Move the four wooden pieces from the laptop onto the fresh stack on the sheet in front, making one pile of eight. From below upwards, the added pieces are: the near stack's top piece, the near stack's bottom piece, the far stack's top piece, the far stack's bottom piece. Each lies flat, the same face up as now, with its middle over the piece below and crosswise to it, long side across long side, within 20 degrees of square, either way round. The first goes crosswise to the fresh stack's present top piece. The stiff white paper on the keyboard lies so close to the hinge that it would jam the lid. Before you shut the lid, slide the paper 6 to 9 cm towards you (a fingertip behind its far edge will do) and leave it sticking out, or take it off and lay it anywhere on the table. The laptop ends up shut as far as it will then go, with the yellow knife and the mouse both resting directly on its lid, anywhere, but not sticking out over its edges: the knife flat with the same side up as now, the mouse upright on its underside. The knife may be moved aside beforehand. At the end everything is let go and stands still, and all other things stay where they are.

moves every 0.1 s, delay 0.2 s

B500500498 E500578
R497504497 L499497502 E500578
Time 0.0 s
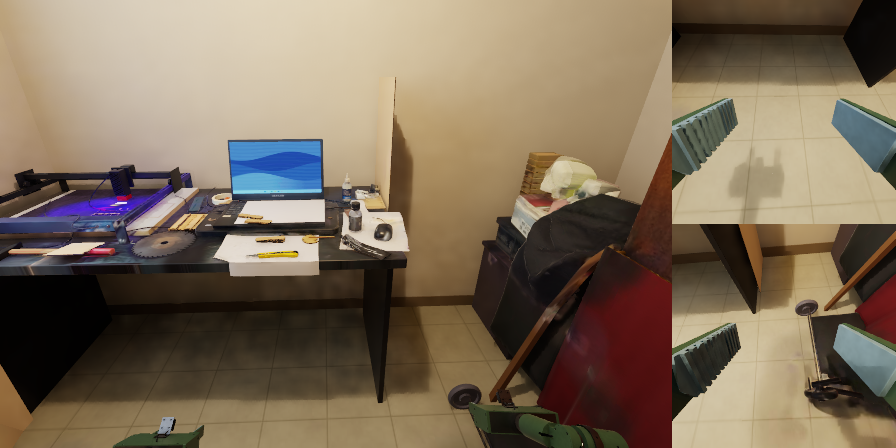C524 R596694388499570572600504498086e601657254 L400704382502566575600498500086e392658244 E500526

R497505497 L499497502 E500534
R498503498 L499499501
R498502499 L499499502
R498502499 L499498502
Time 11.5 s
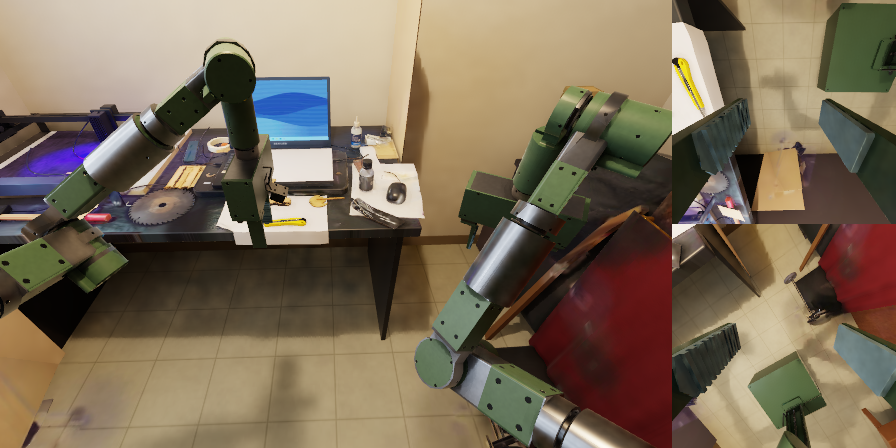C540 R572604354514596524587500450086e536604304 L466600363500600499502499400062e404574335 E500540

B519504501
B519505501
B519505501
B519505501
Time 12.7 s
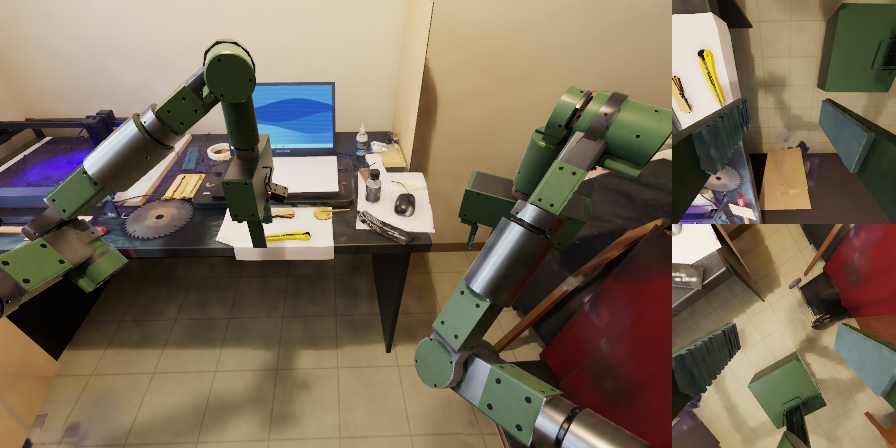C540 R572604354514596524587500450086e536604303 L466599363500600499502499400062e404573334 E500540

B519505502
B519504502
B519504501
B519504501
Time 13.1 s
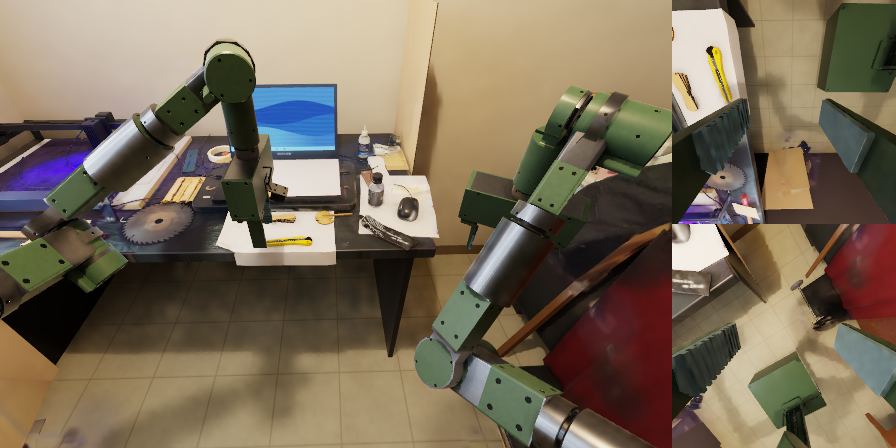C539 R572603356514596524587500450086e536604305 L466599364500600499502499400062e404573336 E500540

B519504501
B519505501
B519505501
B519505501
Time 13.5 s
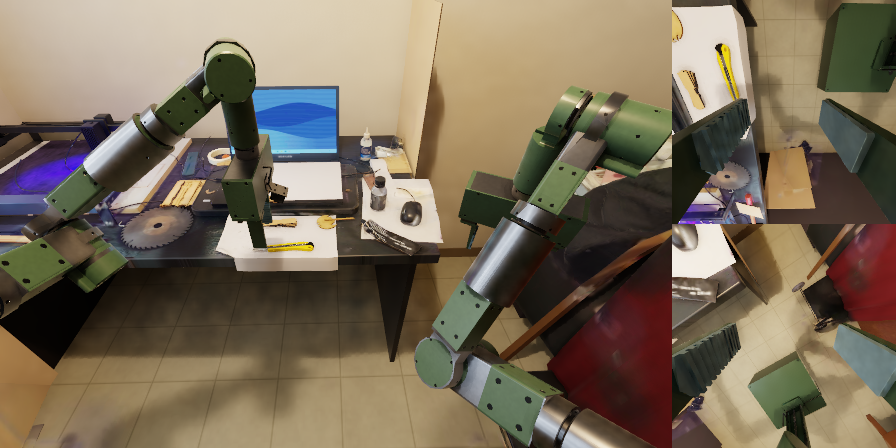C540 R573605353514596524586500449086e537605303 L467601362500600499501499400062e405575334 E500540

B519504501
B519504501
B519504501
B519504501
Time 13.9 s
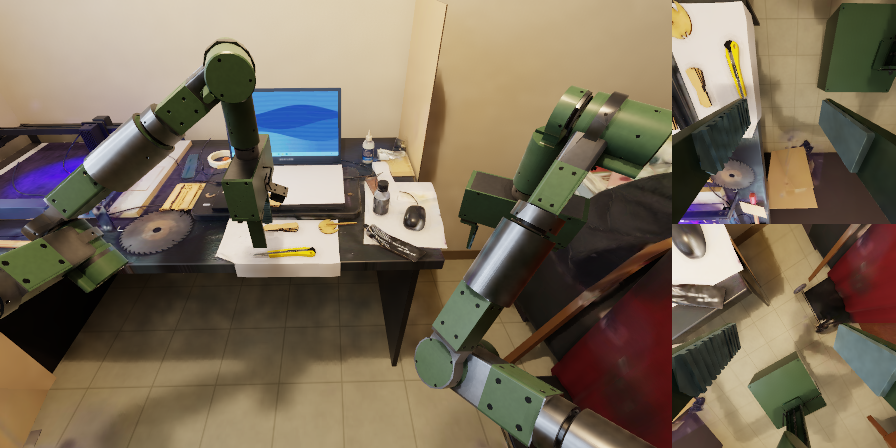C540 R574602354514596524586500450086e537603304 L467598363500600499501499400062e405572335 E500540

B519504501
B519504501
B519505501
B519505501
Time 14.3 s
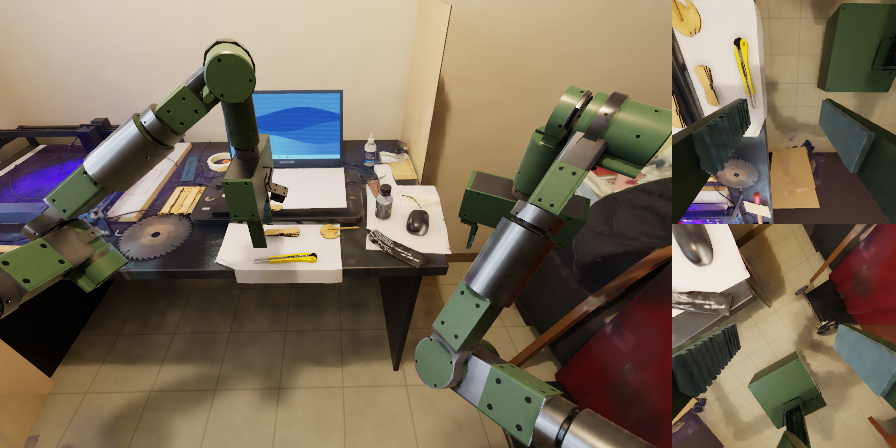C540 R573604351514596524587500450086e537604301 L467599360500600499502499400062e405573331 E500540

B519505501
B519504501
B519504501
B519504501
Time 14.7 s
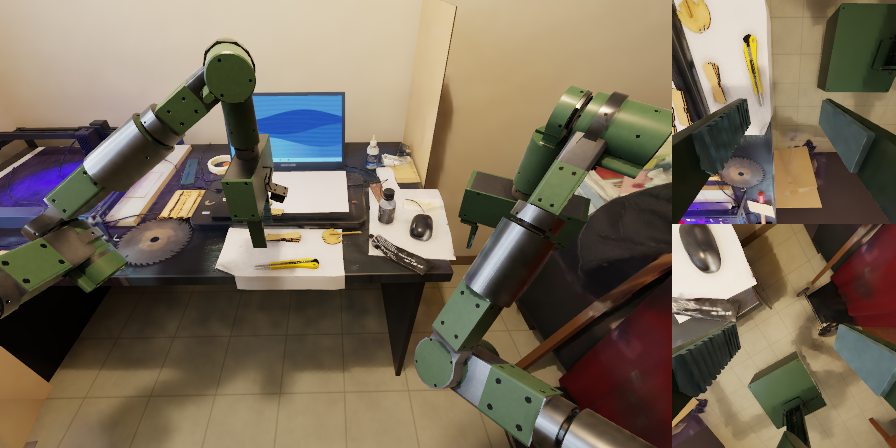C540 R574603355514596524587500450086e538603304 L468599363500600499502499400062e406572334 E500540

B519504501
B519505501
B519505502
B519505501
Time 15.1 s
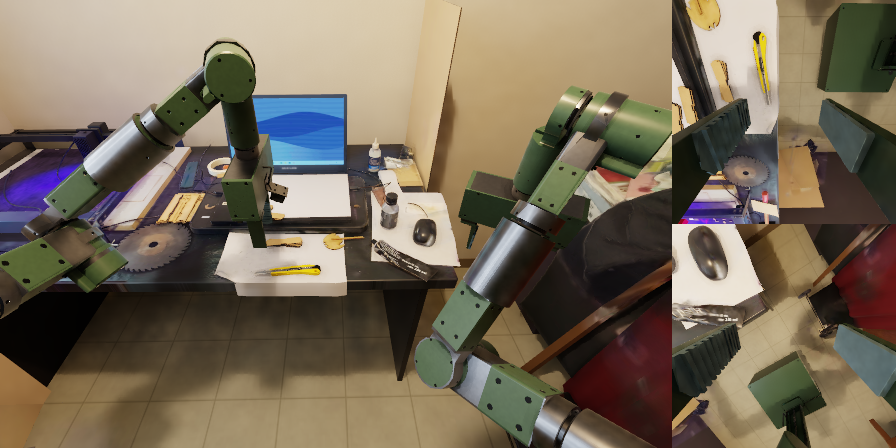C540 R572603354514596524587500450086e536603303 L466599362500600499502499400062e404572333 E500540

B519504501
B519504501
B519504501
B519504501
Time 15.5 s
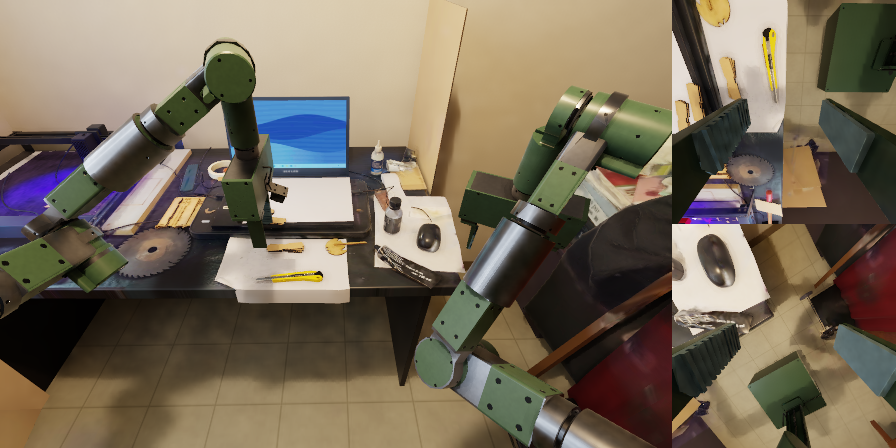C540 R572603352514596524587500450086e536604302 L466599361500600499502499400062e404573332 E500540

B519504501
B519504501
B519505501
B519505501
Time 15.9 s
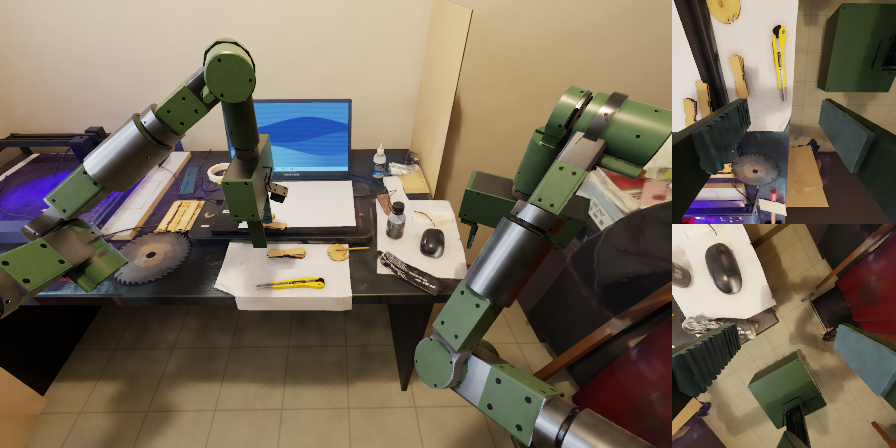C540 R570609355514596524586500449086e534609305 L464604364500600499501499400062e402578337 E500540

B519505502
B519504502
B519504501
B519504501
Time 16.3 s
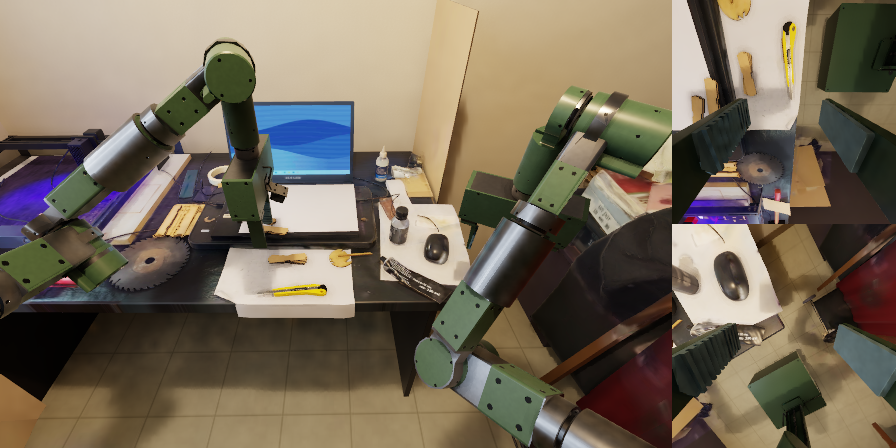C540 R571602350514596524586500450086e535602299 L465597359500600499501499400062e403571331 E500540

B519504501
B519504501
B519504501
B519505501
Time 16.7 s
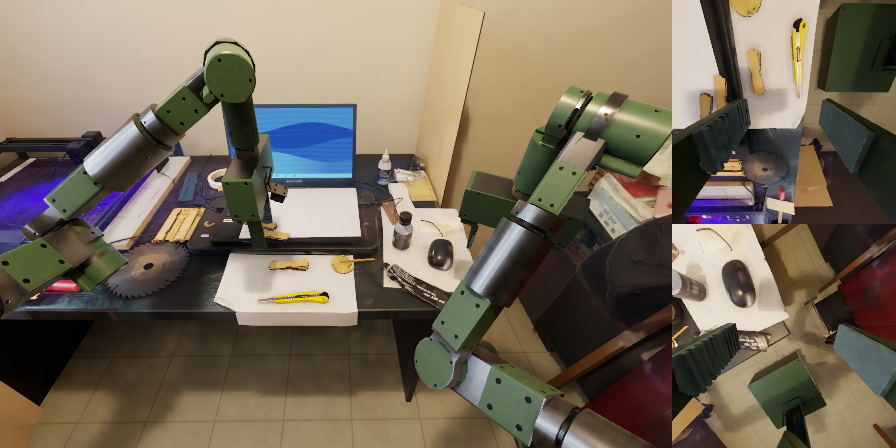C540 R573601353514596524587500450086e537602303 L467597362500600499502499400062e405571334 E500540

B519505501
B519505501
B519504501
B519504501
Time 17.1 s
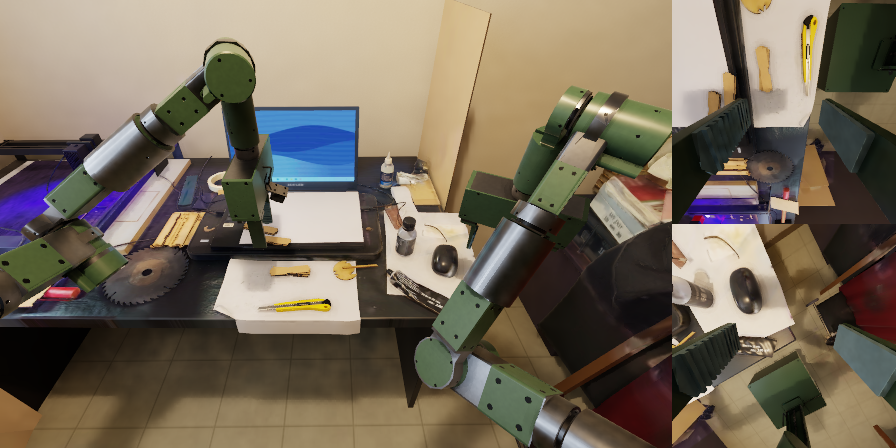C541 R572605348514596523586500449086e536605298 L466601358500600499500499400062e404574330 E500540

B519504501
B519504501
B519504501
B519504501
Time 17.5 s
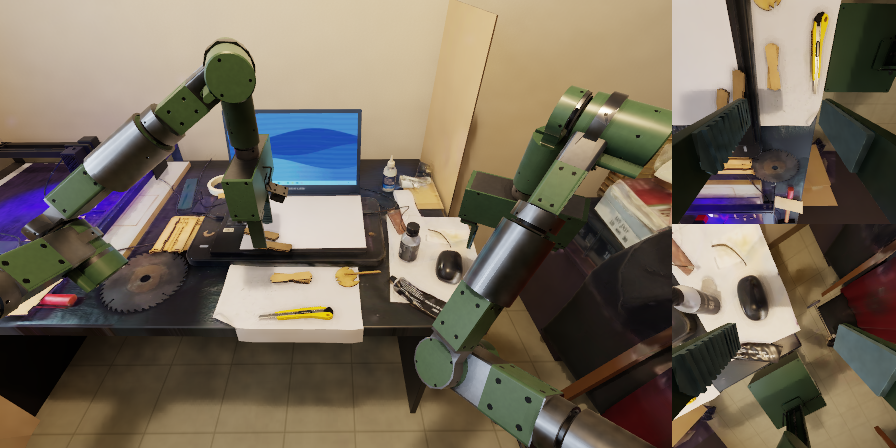C540 R572604352514596524586500449086e536604302 L466599362500600499501499400062e404573334 E500540

B519505501
B519505501
B519505501
B519504501
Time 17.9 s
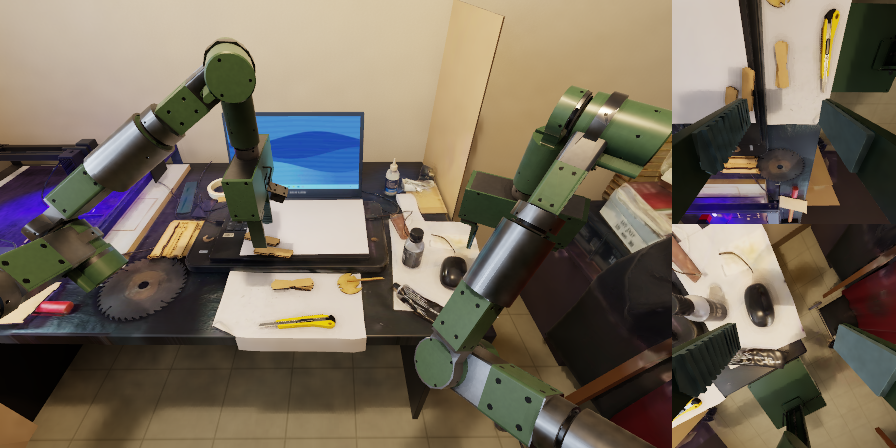C540 R572602356514596524587500450086e536603306 L466598365500600499502499400062e404572337 E500540

B519504501
B519504502
B519504501
B519505501
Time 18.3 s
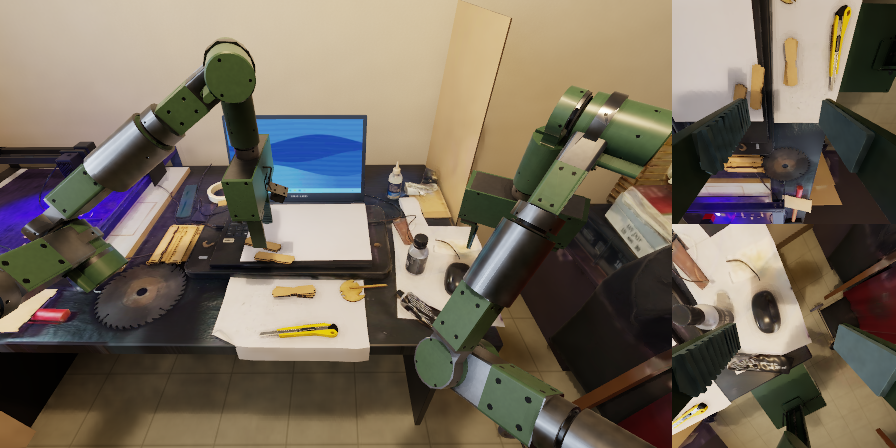C540 R572605350514596524586500449086e535605300 L466601359500600499501499400062e403575332 E500540

B519505501
B519505501
B519504501
B519504501
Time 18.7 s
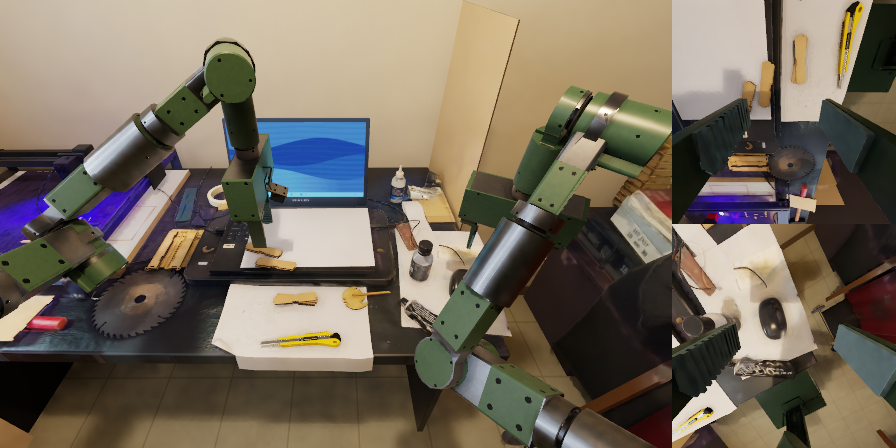C540 R571604354514596524586500449086e534604303 L465599363500600499501499400062e403573336 E500540

B519504501
B514503501
B509502501
hold
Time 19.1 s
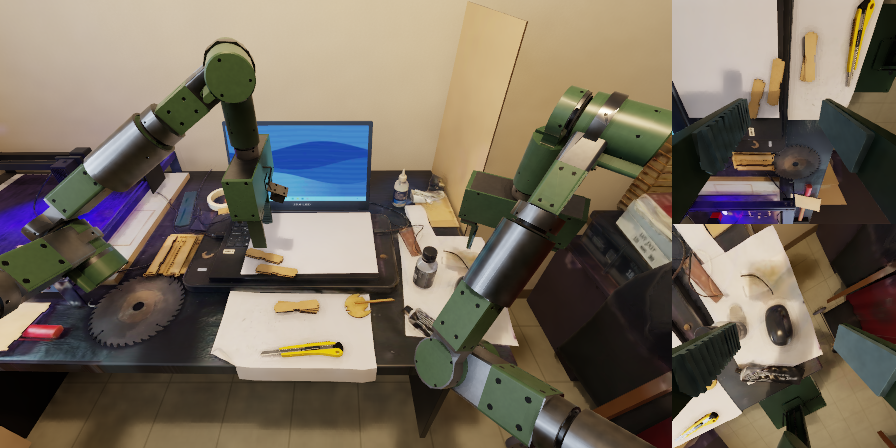C540 R571605355514596524586500450086e535606304 L464601364500600499501499400062e402575335 E500540

hold
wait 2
L506516501500503500500e502509499
L518553504500511500500e506529494
L525581502500516500500e509544490
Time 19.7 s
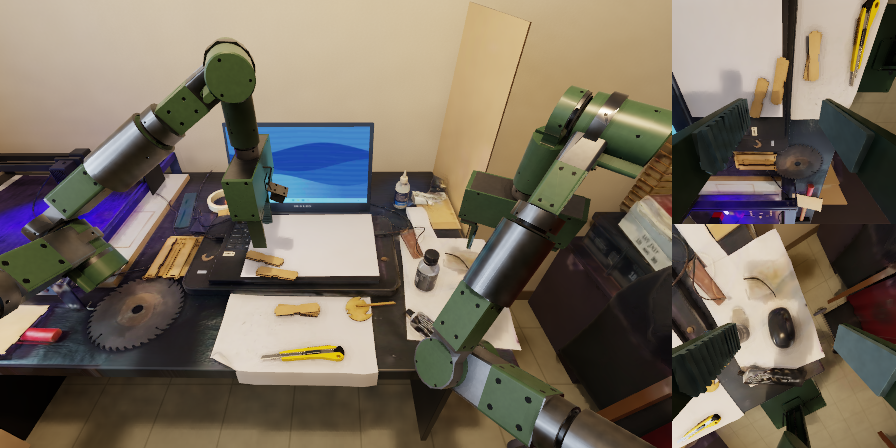C540 R572601355514596524586500449086e536601305 L466598364500600500500500400062e404572336 E500540

L521568498499513500500e507537490
L509530498499506500500e504516495
L502505499
hold
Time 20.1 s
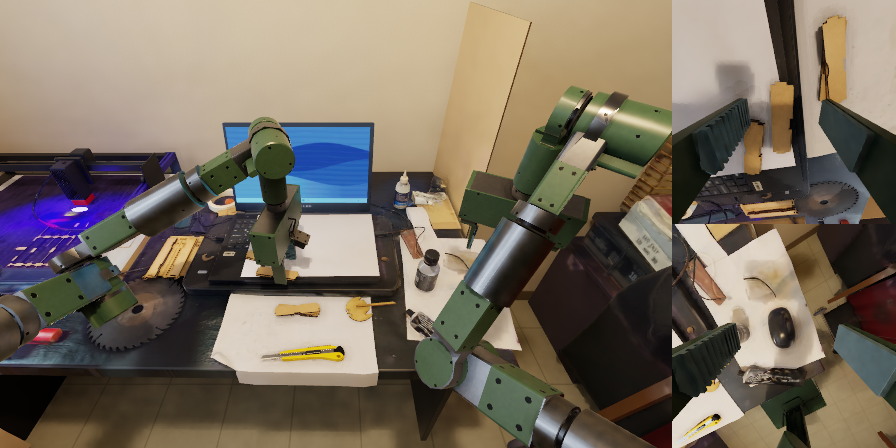C540 R572601355514596524586500449086e536601305 L474623365500600499482499402062e406585333 E500540

hold
hold
L500501501500500500475
L500503501500500500475
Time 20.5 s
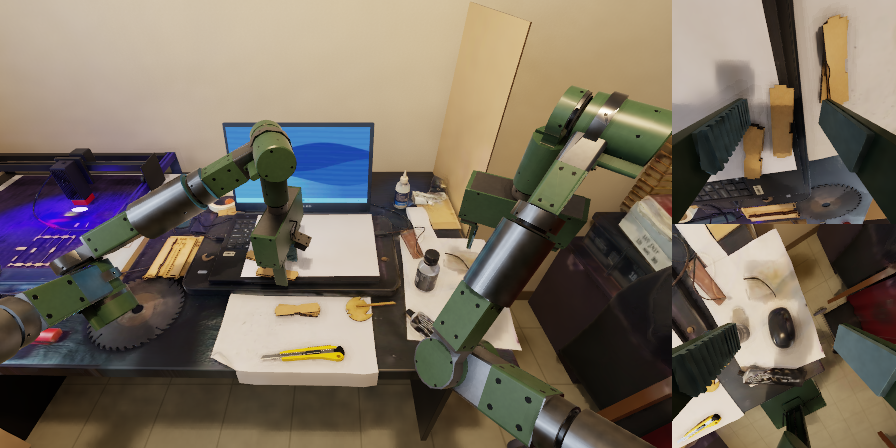C540 R572601355514596524586500449086e536601305 L474624365500600499481499402062e406586333 E500540

L500504500500500500489e508513495
L500505500e510515494
L502506499
L501504500
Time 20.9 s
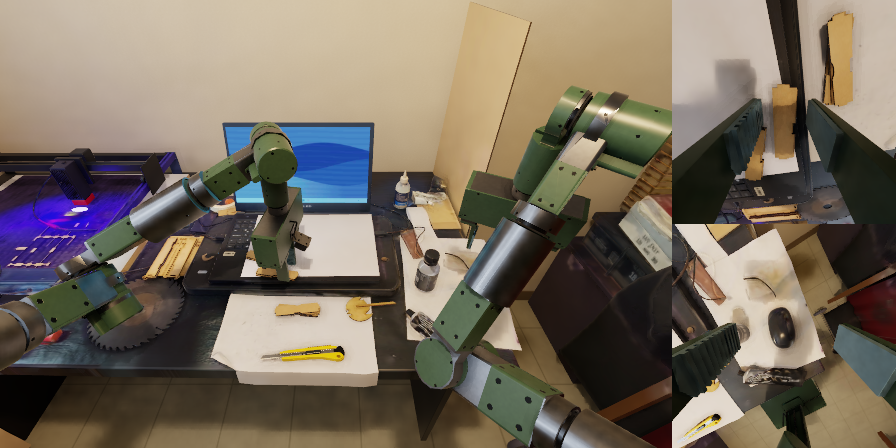C540 R572601355514596524586500449086e536601305 L474625365500600500482500402039e408588332 E500540

L500504501
L500504501
L501502500e505506497
Le505505498
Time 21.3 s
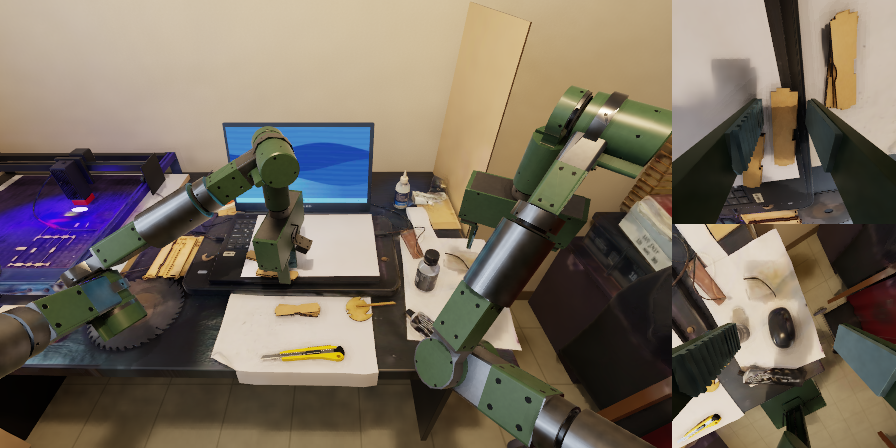C540 R572601355514596524586500449086e536601305 L474626365500600499481500402038e409590331 E500540

hold
hold
hold
L499500500500500500477
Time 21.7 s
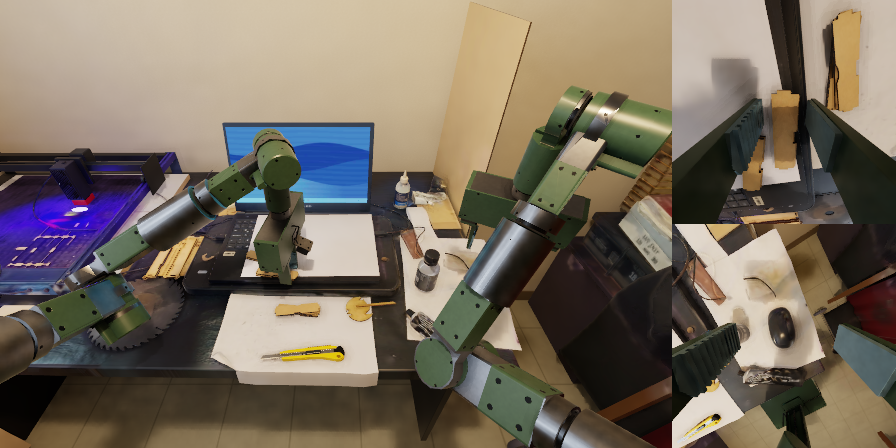C540 R572601355514596524586500449086e536601305 L475627365500600500481500402038e410592331 E500540

L500500500500500500477
L500500500500500500491
L500499500500500500494
L500499500500500500494
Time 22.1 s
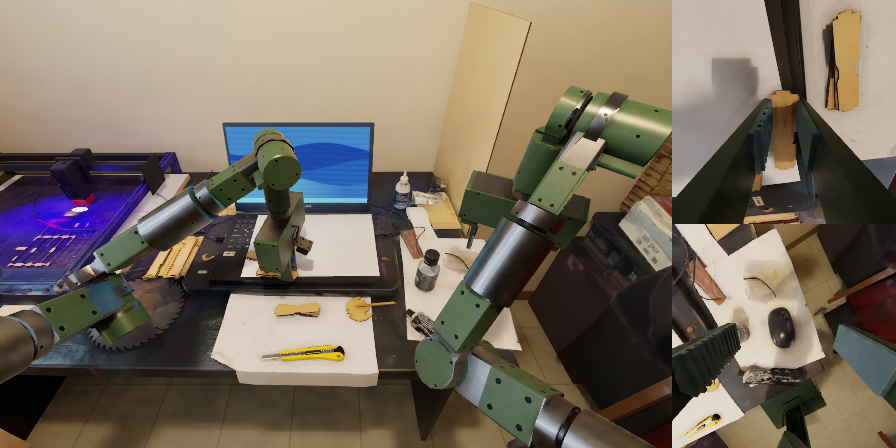C540 R572601355514596524586500449086e536601305 L475627365500600500481500402020e410592331 E500540

L500500500500500500495
L499494500500500500505
L500487500
L500491500
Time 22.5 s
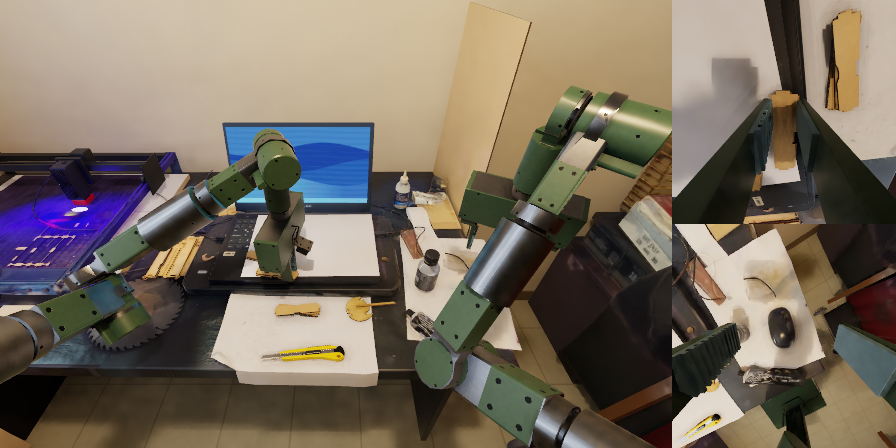C540 R572601355514596524586500449086e536601305 L475627365500600499481499402020e410591331 E500540

L501497500
hold
hold
L500499499500502500500e500499500
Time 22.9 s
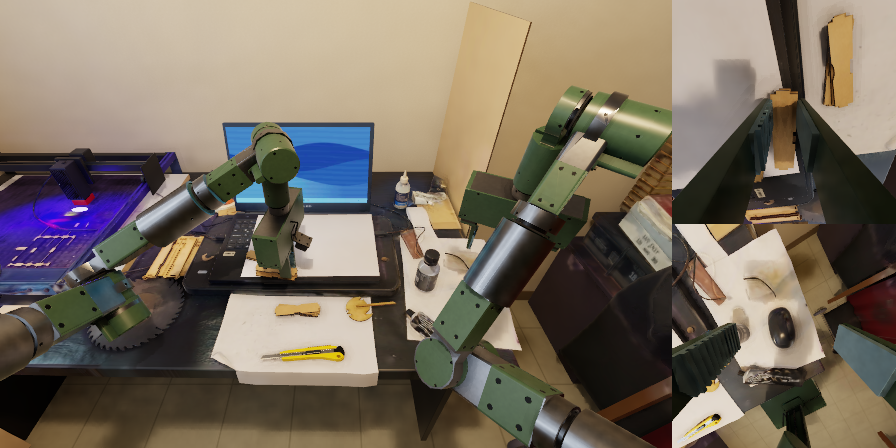C540 R572601355514596524586500449086e536601305 L474624366500600499481499402020e410590331 E500540

L501499498500506500500e501499500
L502500496500512500500e501500500
L503500493500518500500e501501500
L504500491500522500500e501501500
L504500490500526500500e501501500
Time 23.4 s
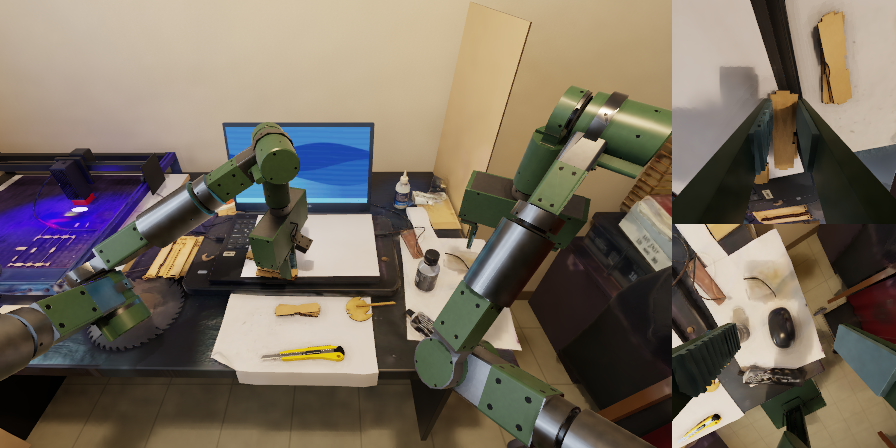C540 R572601355514596524586500449086e536601305 L475624364500600500469500405020e410590331 E500540

L504500489500529500500e501501499
L504500489501530500500e501501499
L504500488501530500500e501501499
L504500488500530500500e501501499
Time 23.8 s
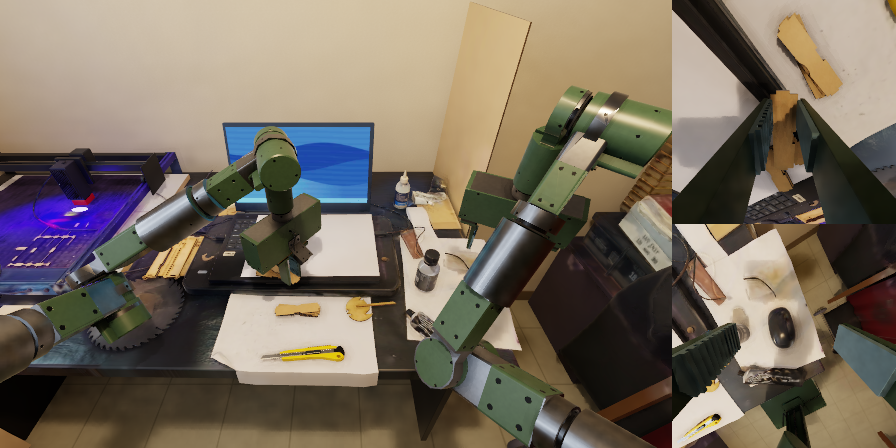C540 R572601355514596524586500449086e536601305 L477624360500600500434500425020e410591331 E500540

L504500489500529501500e502501499
L503500490500527501500e501501499
L503500490499524500500e500501499
L502500492499519500500e500501499
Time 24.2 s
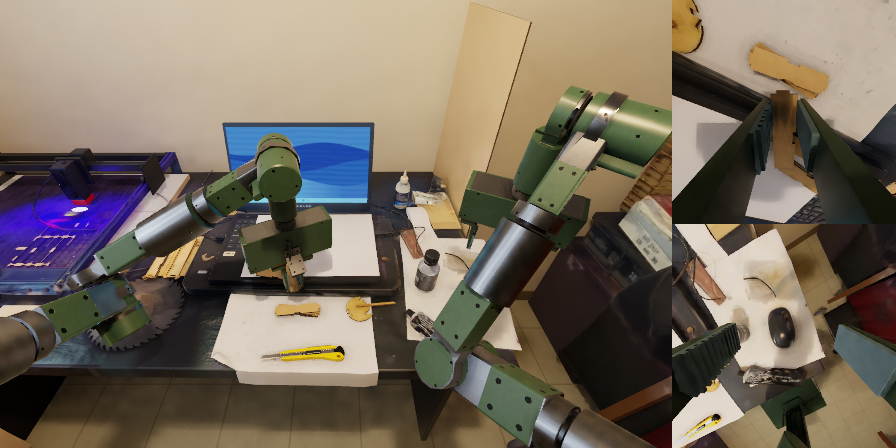C540 R572601355514596524586500449086e536601305 L478624356500600501410500457020e411592331 E500540

L502500494500514500500e500501499
L501500496500508500500e499501500
L500500498500503500500e499500500
hold
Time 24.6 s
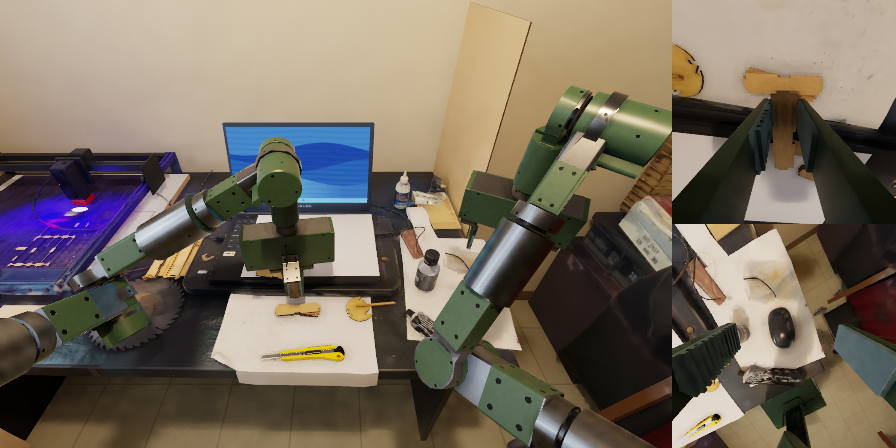C540 R572601355514596524586500449086e536601305 L479624353500600500401500486020e411592330 E500540

hold
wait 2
L501500494
L502500488
L502500486
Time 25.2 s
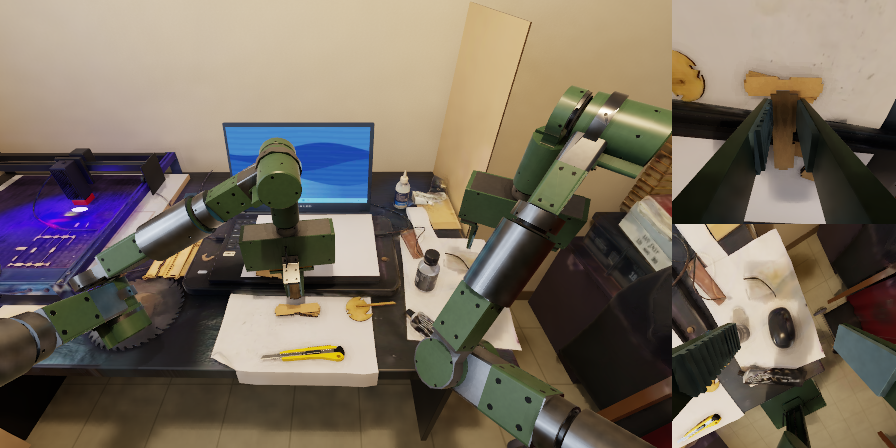C540 R572601355514596524586500449086e536601305 L479624352500600500401500488020e411592330 E500540

L502499486
L501500486
L502500486
L501500492
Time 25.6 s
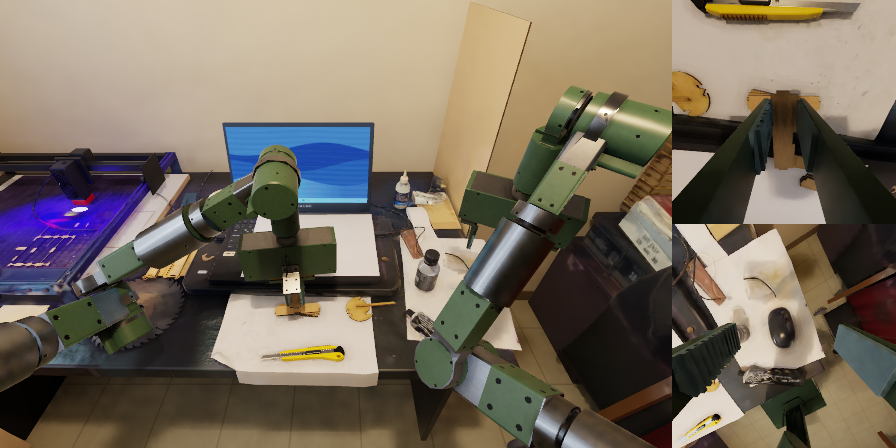C540 R572601355514596524586500449086e536601305 L480625346500600500401500488020e412594330 E500540

L501503493
L501506491
L501510493
L500513498
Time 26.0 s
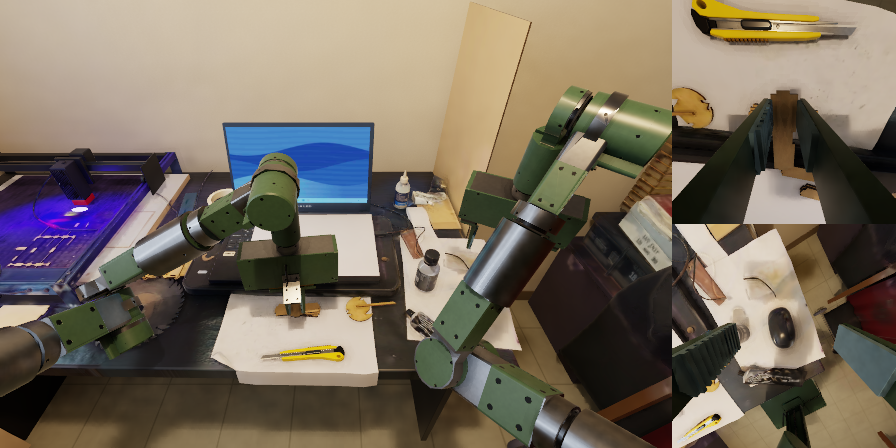C540 R572601355514596524586500449086e536601305 L481626342500600500401500488020e412596329 E500540

L500513499
L500511499
L500507500
L499504500
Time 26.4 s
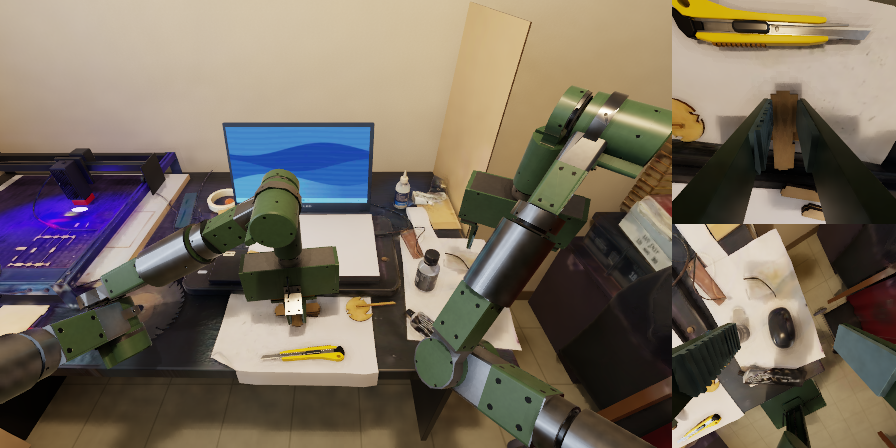C540 R572601355514596524586500449086e536601305 L481630341500600500401500488020e411599327 E500540

L500503500
L500503500
L500503500
hold
